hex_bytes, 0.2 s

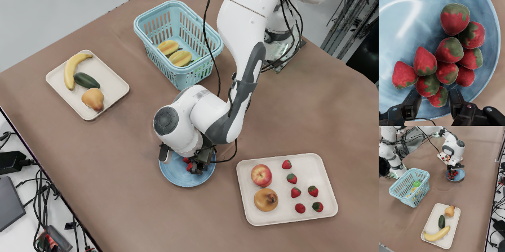R 56 942 350, 31 95 8, 17 -14 98, 40. Camera 966, 0 89 45, 100 0 0

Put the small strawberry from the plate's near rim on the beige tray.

8008098088028007F16C7
